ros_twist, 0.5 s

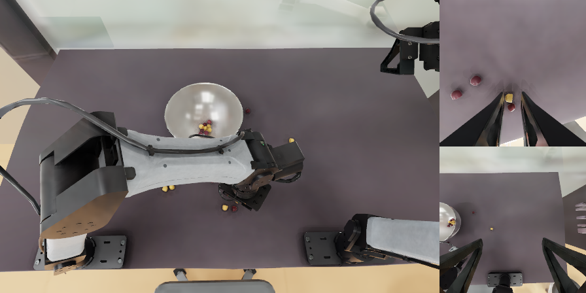R 279 -357 310, 47 0 -88, 0 -100 0, 98. L 123 -66 23, 0 -1 -100, -55 -83 1, 29. Camera -33 -2 617, 45 -2 -89, -2 -100 1

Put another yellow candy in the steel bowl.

right_twist: {linear: {x: 0.000, y: 0.000, z: 0.000}, angular: {x: 0.00, y: 0.00, z: 0.00}}
right_gripper: {position: 0.098}
left_twist: {linear: {x: -0.002, y: -0.001, z: 0.000}, angular: {x: 0.00, y: 0.01, z: 0.00}}
left_gripper: {position: 0.030}
